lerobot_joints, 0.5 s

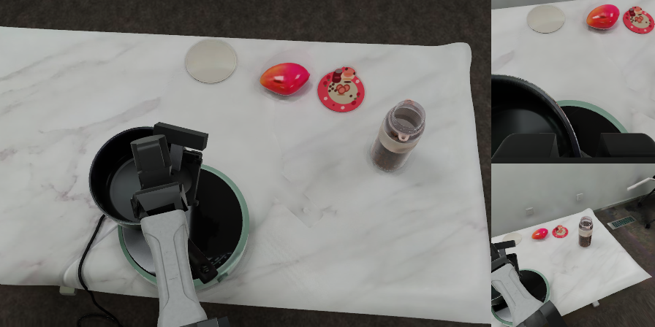R joints -4 74 60 -40 21 22, 300 -67 154, 51 -40 -76, -56 -82 5, 9. Camera -141 -40 1257, 38 -12 -92, -31 -95 0
{"j1.pos": -4.0, "j2.pos": 74.0, "j3.pos": 59.7, "j4.pos": -40.3, "j5.pos": 21.4, "j6.pos": 22.3, "grip.pos": 12}

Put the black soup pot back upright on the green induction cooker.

{"j1.pos": -28.6, "j2.pos": 63.1, "j3.pos": 51.2, "j4.pos": -37.7, "j5.pos": -8.6, "j6.pos": -10.8, "grip.pos": 0}
